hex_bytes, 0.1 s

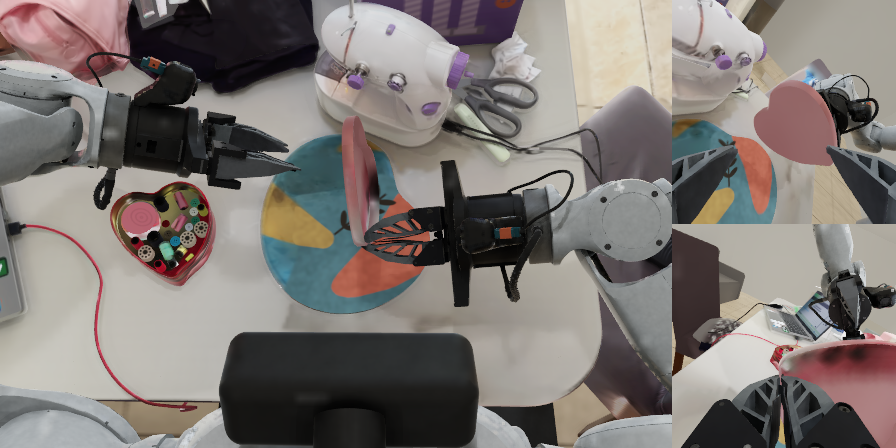R 1 746 286, -98 20 0, -8 -39 92, 2. L -96 713 370, 94 34 -2, 24 -68 -69, 78. Camera 886, -5 92 38, 100 5 0

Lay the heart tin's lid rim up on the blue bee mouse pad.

7CF7EE8208667317E8FFF79A7BC7AD8A47637EE000
